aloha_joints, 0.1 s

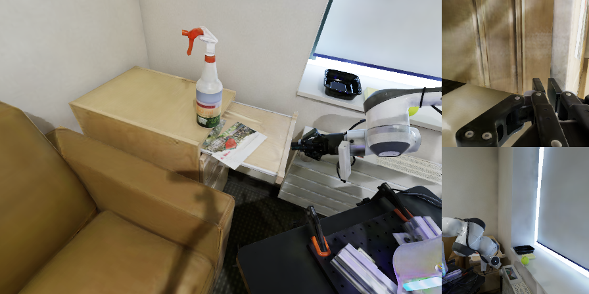R joints -96 86 48 -130 19 169 -50, 484 -67 -54, 58 68 -45, 31 32 89, 13. Camera 36 425 482, 67 -28 -69, -33 -94 7
[-1.673, 1.498, 0.840, -2.260, 0.328, 2.958, -0.865, 0.14]

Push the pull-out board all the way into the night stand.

[-1.656, 1.665, 0.867, -2.165, 0.307, 2.893, -0.923, 0.17]
